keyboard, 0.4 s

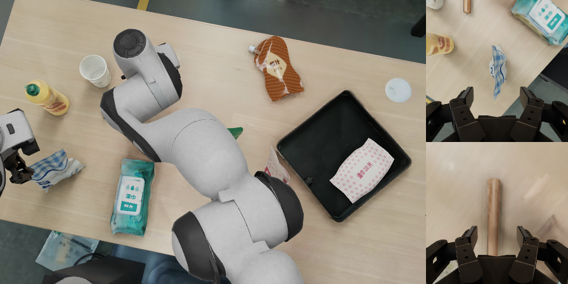R -167 1207 374, 1 100 1, 41 0 -91, 56. L -433 1026 157, 0 100 0, 44 0 -90, 66. Camera 1300, 0 98 19, 100 0 0

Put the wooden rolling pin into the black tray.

R> a7 f1
